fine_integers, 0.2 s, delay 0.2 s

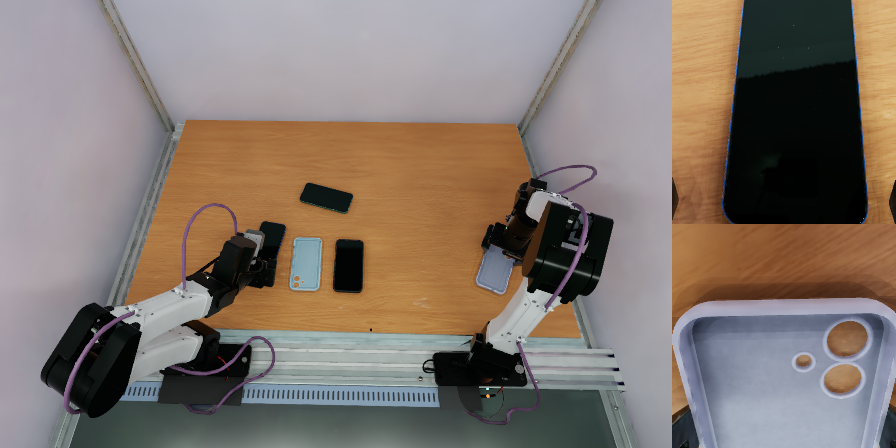R 288 -410 15, 1 -1 -100, -44 -90 0, 75. L 242 227 33, 67 -10 -73, -16 -99 -2, 91. Camera -197 4 928, 53 2 -85, 3 -100 0
28806,-40967,1461,30534,-7096,120,7539,24205,22702,3309,28726,-2428,11332,9142

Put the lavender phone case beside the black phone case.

28754,-40287,7717,30614,-6920,67,6452,24917,22119,1502,28220,-2531,11748,9240
